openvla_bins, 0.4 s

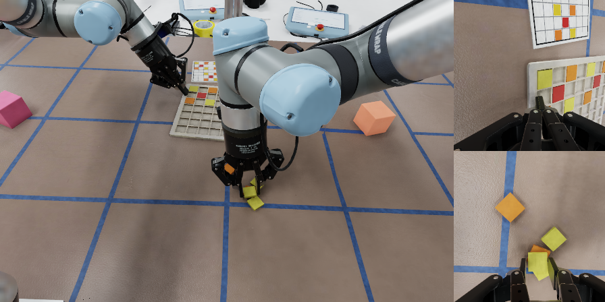R 46 79 569, 10 76 64, 99 -14 1, 32. L -122 -175 793, 51 61 60, 85 -27 -45, 0. Camera 500, 3 -67 -75

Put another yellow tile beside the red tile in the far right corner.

128 128 128 128 128 128 0 128 128 128 128 128 128 0
